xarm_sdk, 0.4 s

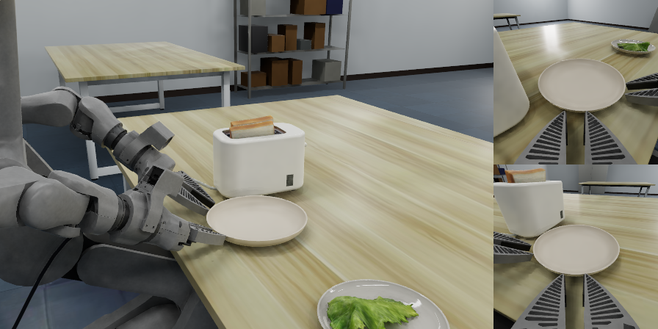R 333 -105 30, 79 33 -51, 38 -93 -1, 30. L 369 34 30, 61 -57 -55, -68 -73 -1, 29. Camera 37 -877 483, 41 85 -34, 90 -43 0
right.set_servo_cartesian([332.5, -105.1, 29.8, -179.4, -59.1, 21.5])
right.set_gripper_position(213)
left.set_servo_cartesian([368.9, 33.6, 29.7, -179.4, -56.6, -43.6])
left.set_gripper_position(207)

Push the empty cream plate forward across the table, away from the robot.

right.set_servo_cartesian([376.5, -130.7, 29.0, -179.4, -59.9, 18.2])
right.set_gripper_position(219)
left.set_servo_cartesian([411.7, 12.4, 27.7, -179.9, -59.4, -38.5])
left.set_gripper_position(220)
